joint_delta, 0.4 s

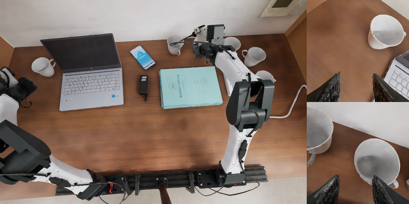R joints 1 130 104 -19 -2 -18, 609 -231 112, 70 5 -71, 26 -95 19, 41. L joints 39 115 86 -18 9 -3, 431 571 132, 63 30 -72, 57 -80 17, 42. Camera 66 25 789, 36 -2 -93, -6 -100 -1

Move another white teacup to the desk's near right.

R500500500500500500501 L452602616501430407501
